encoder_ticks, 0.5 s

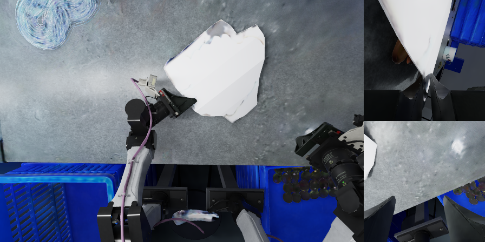R joints -28 92 93 -70 0 0, 288 -305 205, 32 -17 -93, -47 -88 0, 66. L joints 3 109 47 26 52 -63, 400 21 74, 55 -75 -36, 24 -27 93, 8. Camera 449 5 761, -17 7 -98, -1 -100 -7
1726,3094,3107,1251,2048,2046,66,2083,3289,2587,2346,2635,1336,8

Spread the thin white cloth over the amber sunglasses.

1726,3094,3107,1251,2048,2046,66,2082,3328,2584,2369,2621,1351,0
